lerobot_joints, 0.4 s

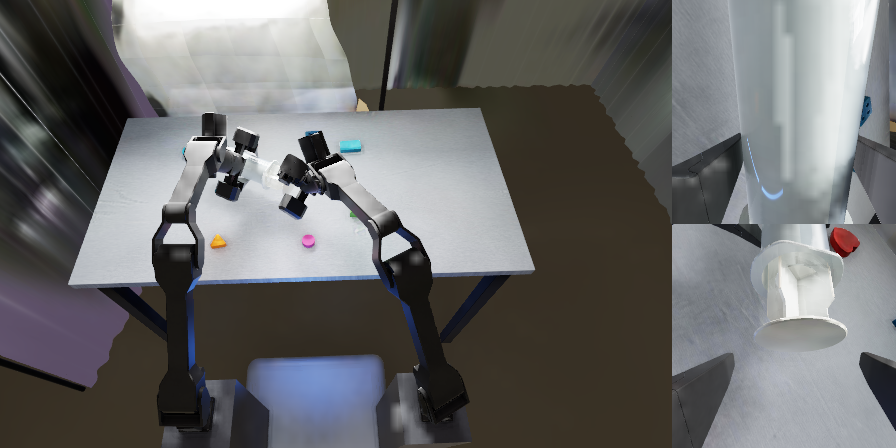R joints 26 132 112 -28 -11 -35, 528 45 111, 50 46 -73, 83 -48 27, 86. L joints -3 142 129 -43 15 -69, 607 174 89, 52 -29 -80, 70 -38 60, 63. Camera -112 -34 918, 54 -2 -84, -4 -100 0
{"right_j1.pos": 26.0, "right_j2.pos": 131.9, "right_j3.pos": 111.9, "right_j4.pos": -28.3, "right_j5.pos": -11.1, "right_j6.pos": -35.5, "right_grip.pos": 100, "left_j1.pos": -2.6, "left_j2.pos": 142.2, "left_j3.pos": 129.2, "left_j4.pos": -43.5, "left_j5.pos": 15.4, "left_j6.pos": -68.7, "left_grip.pos": 74}

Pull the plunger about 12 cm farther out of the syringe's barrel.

{"right_j1.pos": 25.9, "right_j2.pos": 132.8, "right_j3.pos": 113.0, "right_j4.pos": -28.4, "right_j5.pos": -11.4, "right_j6.pos": -35.4, "right_grip.pos": 100, "left_j1.pos": -2.6, "left_j2.pos": 142.2, "left_j3.pos": 129.2, "left_j4.pos": -43.5, "left_j5.pos": 15.4, "left_j6.pos": -68.7, "left_grip.pos": 62}
